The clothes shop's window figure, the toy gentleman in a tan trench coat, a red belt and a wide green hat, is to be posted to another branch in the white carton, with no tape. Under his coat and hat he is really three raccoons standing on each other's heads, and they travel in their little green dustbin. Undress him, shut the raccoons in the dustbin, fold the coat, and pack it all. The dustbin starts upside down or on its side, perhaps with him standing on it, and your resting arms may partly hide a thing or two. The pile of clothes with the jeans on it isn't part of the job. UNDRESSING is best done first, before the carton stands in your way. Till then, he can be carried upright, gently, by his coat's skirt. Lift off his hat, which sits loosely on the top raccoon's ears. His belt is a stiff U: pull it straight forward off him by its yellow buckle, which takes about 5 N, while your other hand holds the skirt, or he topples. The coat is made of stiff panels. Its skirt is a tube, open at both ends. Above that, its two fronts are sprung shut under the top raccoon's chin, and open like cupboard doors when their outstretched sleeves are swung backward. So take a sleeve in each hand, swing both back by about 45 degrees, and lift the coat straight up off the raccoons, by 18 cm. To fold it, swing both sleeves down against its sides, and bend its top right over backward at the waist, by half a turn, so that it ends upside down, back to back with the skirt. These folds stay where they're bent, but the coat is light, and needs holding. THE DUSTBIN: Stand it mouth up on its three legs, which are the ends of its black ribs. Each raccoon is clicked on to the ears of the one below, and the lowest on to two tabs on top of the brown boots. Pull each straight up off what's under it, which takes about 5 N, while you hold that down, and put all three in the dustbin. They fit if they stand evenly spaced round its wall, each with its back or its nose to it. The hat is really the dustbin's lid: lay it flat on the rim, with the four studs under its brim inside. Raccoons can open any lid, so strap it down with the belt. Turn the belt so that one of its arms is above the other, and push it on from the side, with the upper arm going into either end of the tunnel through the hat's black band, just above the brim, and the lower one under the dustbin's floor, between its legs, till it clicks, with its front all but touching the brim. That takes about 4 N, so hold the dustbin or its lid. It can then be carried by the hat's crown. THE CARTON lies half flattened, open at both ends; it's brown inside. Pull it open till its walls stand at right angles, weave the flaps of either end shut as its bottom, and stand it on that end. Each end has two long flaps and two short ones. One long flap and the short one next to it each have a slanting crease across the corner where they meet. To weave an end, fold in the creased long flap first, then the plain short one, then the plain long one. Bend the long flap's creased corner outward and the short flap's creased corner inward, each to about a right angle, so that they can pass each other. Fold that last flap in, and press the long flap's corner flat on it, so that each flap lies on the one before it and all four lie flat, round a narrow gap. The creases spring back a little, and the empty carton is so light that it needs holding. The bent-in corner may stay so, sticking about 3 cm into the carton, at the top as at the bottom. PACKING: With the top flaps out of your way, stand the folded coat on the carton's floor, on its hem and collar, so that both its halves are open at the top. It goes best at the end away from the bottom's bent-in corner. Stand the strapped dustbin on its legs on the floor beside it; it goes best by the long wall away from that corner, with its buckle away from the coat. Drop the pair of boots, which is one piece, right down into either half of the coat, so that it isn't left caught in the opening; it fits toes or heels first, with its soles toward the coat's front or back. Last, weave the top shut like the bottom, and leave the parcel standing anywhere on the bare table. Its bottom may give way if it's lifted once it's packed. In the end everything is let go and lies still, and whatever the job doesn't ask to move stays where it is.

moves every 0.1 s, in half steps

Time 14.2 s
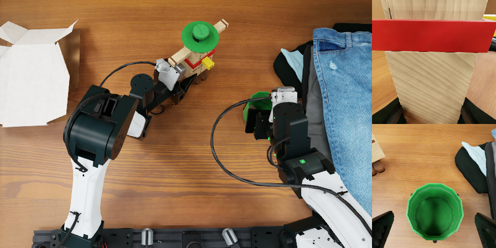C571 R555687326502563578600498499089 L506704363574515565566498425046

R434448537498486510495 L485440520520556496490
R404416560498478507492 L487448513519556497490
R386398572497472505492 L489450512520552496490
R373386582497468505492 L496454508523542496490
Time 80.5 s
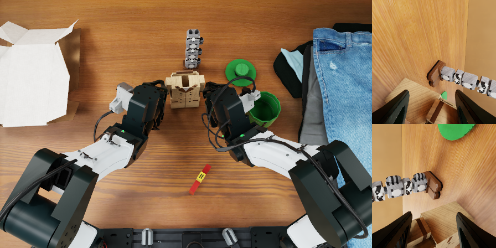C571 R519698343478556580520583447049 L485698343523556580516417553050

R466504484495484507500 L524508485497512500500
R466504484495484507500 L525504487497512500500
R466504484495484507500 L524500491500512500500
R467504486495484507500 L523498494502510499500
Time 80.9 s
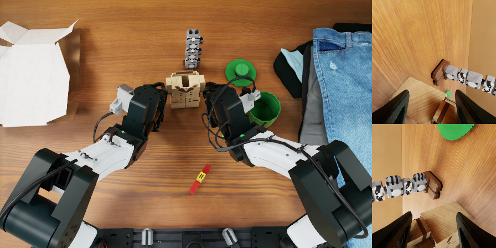C571 R519698343478556580520583447049 L485699342524557578517418555050

R469504484495486507500 L523496494502510499500
R469504484495486507500 L523498494502510499500
R470502486495486507500 L525496495502510499500
R470502486495486504500 L525496495502510499500
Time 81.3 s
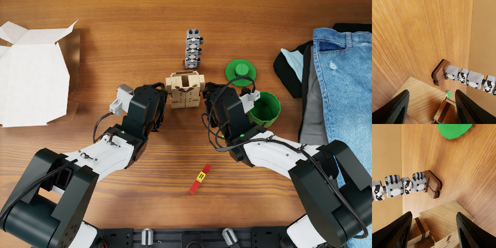C571 R519699342477556579520582447049 L485699342524557578518418555050

R470502486495486504500 L525496495502510499500
R471502487497486505500 L525496495502510499500
R471500487497486505500 L525496495502510499500
R471502487497486505500 L523496496502510499500
R471502487497486505500 L523496496502510499500
R470502486495486504500 L523496496500510497500
R471502487497486505500 L523496496500510497500
R471500487497486505500 L523496496500510497500
R482486494501484507500 L515482496505510496500
R494470499503482510500 L507470496506510495500
R514468501505482509500 L488468495506510495500
R535464505505486506500 L463464497509508495500
R545464507507492505500 L449462504510500497500
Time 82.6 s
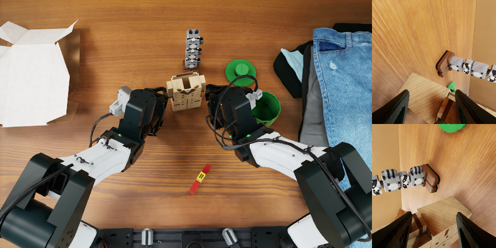C571 R519699341469557576521582447049 L487700339531558575521419554050

R550466510507498502500 L439462512510494497500
R558466507506506498500 L444456511510488499500
R555464501505510496500 L444452505510486499500
R552448488508504491495 L450408505515492506500
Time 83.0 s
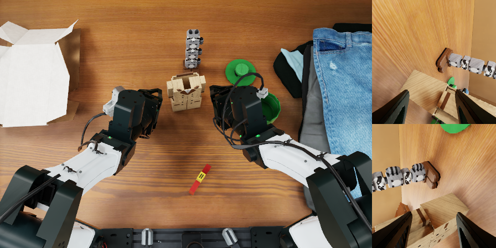C571 R521697339463557573523582448049 L484697337535558573523419553050

R553436479511498483495 L449368511522498510500
R537416482523474465490 L458336522529524528509
R518400490534452451490 L467314535535550541509
R497408484541428437490 L475342539536576553509
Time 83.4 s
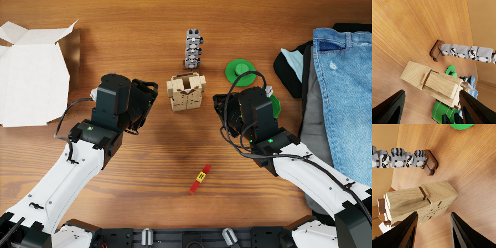C571 R522690330458563565547577457035 L481680334542564564545424547060

R479408481550412432490 L482372538539594556505
R477416475557402431490 L488404536548606554508
R477422472560396434490 L491428533554612549506
R474424469564392439490 L493454532566616539507
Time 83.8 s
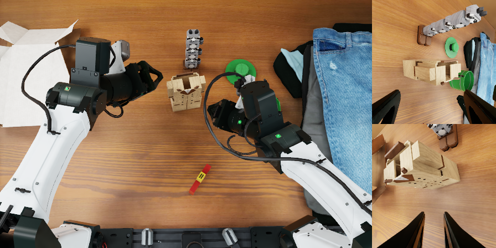C571 R518684322447569550581559503019 L482669335559568543575434501070

R473422468569388445490 L493468535576616528505
R473428468571386454491 L493500535587612516500
R473438468570384459493 L491524536596610506500
R473440468574382467495 L491570523601600493500
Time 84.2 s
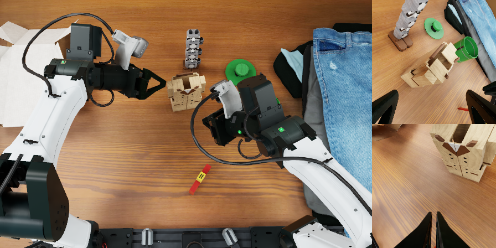C571 R513680314439572532574537556006 L484673338576560525562444445073

R473442468575382474495 L492604515604592484500
R475448474570394484500 L490630506603576477500
R481452480565408490500 L490642506599564472500
R489460493550438497500 L484606508582542476500
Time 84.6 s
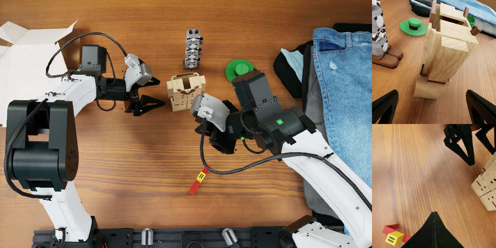C571 R508675305432572514530511595000 L487695339591539510521475405073

R497466505536464499500 L479570510566526479500
R512492511519488495500 L476524512544510487500
R523514509507504489500 L475504513525500495500
R525514511501508489500 L473496517513494500500
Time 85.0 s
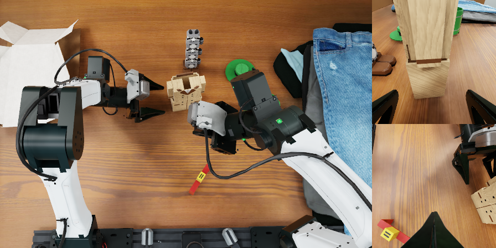C571 R507674304430570510514500599000 L488704338596526505505499400073

R525514511501510489500 L470500517505492503500
R524512514502510490500 L470502517501490504500
R523510515502510490500 L470504517499490506500
R523508515502512490500 L470504517499490506500
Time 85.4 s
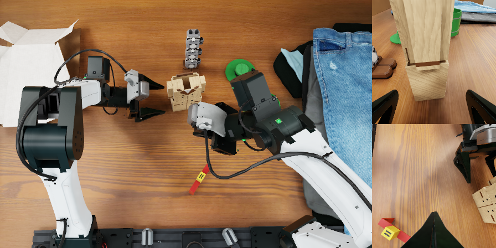C571 R507675303430571509513500599000 L488704338597525505504501400073

R523508515502512490500 L470504517498490507500
R523508515502512490500 L470504517498490507500
R523508515501512492500 L470504520498490507500
R523508515501512492500 L470504520499488506500
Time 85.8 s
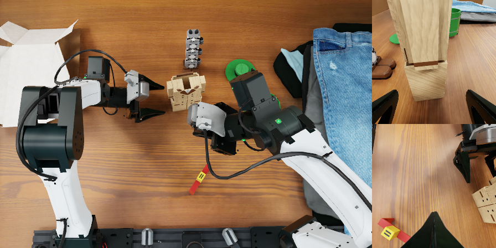C571 R507675303430571509513500599000 L488704337597525504504501400073

R523508515501512492500 L470504523499488506500
R523508515501512492500 L470504520498488507500
R523508515501512492500 L470504517495488507500
R523508515501512492500 L469504518495488507500
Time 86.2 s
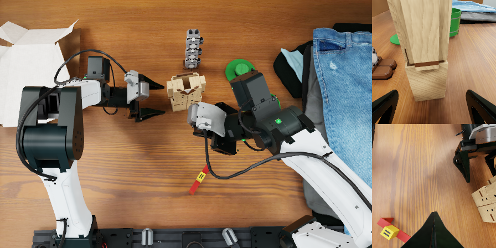C571 R507675304431572510514500599000 L488704337597525504504502400073

R522506513502510493500 L469504518495488507500
R516504510502508496500 L469504518495488507500
R514502507500506497500 L469504518495488507500
R511498507 L469504518495488507500
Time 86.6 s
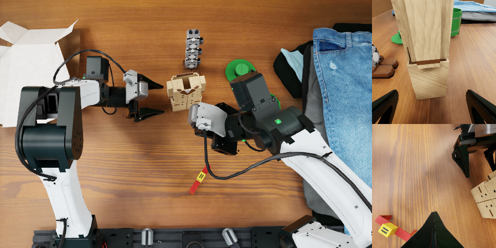C571 R508676304433573511515499599000 L487704338597525506506502400073

R511496507 L474504516497490505500
R509496508 L486504512497494505500
R509496508 L495502507
R509496508 L497502505
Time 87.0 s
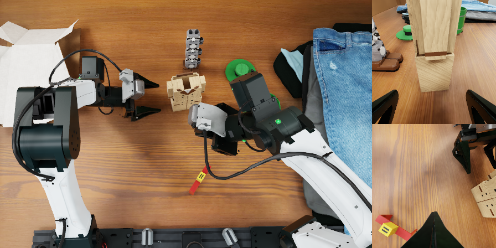C571 R508676304433574511515499599000 L485704339596526508508501400073

R509496508 L498500507
R509496508 L498500507
R509496508 L497500505
R505496506 L497500505
R503496503 L498500507
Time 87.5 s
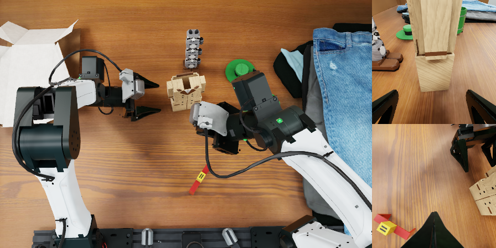C571 R509676304433574512516499599000 L485704339596526508508500400073

R501494502 L498500507
R501494502 L498500507
R501494502 L497500505
R501494502 L497500505
R501494502 L498500507
R501494502 L498500507
R500494500 L498500507
R498494501 L497500505
R498494501 L497500505
R498494501 L515490506504498502500
R498494501 L536480506508500501500
R498494501 L554500499500492500500
R498494501 L569514495492486499500
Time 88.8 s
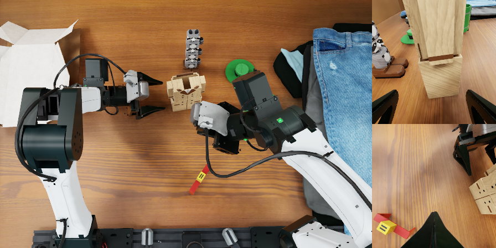C571 R509676305434574512517499599000 L489705341596524513510513401073

R498494501 L568518490477484498500
R498496501 L560520491466484497500
R498496501 L545516504472486497500
L537518510476490499500
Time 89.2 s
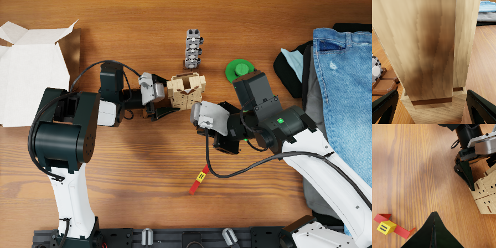C571 R510676305434574512517499599000 L498705341596522516514510402073

L523518509481492503500
L516510510490494503500
L501506504496496501495
L490508498496498498495
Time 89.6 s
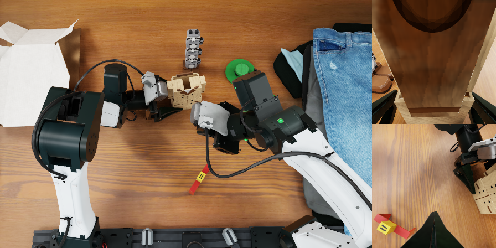C571 R510676305434574512517499599000 L499707341596523516516502401070

L492508496497498500490
L498508494497500500490
L497508497497500500490
L496506498499500498490
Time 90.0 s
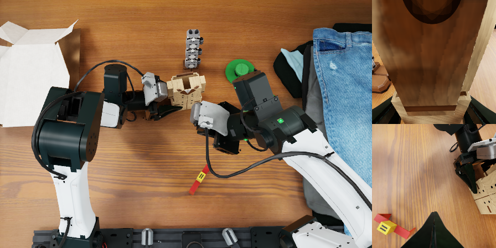C571 R510676305434574512517499599000 L499707340596523516516501401057

L496506498499498498490
L496508498498498501490
L496508498497498500490
L497508500498498501490
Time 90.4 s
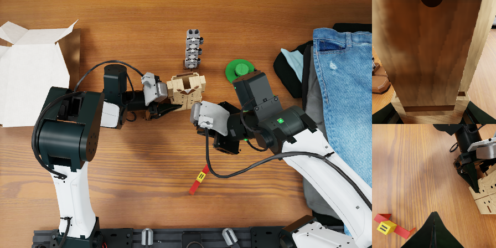C571 R510676305434574512517499599000 L499707340596522516516502401046

L497508500497498500495
L497508500497498500495
L497508500497498500495
L496510498498498501505
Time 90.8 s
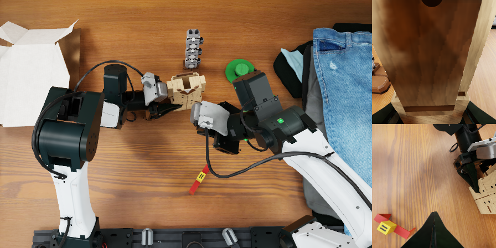C571 R510676305434574512517499599000 L499707340596522516516502401046

L497508500
L497490500501496502500
L497472500504494499500
L491466489506490501500
L486460480504486502500
L483460470507486502500
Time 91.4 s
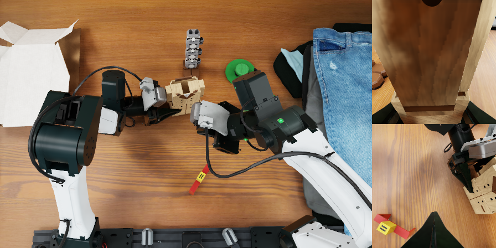C571 R509676305433574512517499599000 L498706336596522517518500402046

L480462464508484501500
L478472458508484501500
L476480455506484501500
L477498457501484502500
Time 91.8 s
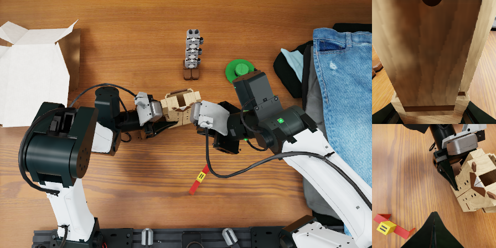C571 R509676305433574512517499599000 L496705327595522523523502403046

L478512458498486501500
L483512473498488501500
L486508486500490500500
L491504492503494500500
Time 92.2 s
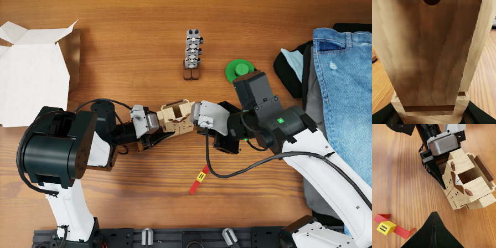C571 R509676305433574512517499599000 L493706320594522526527502404046

L497504490500500500500
L498502494
hold
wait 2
R491508505503500500500
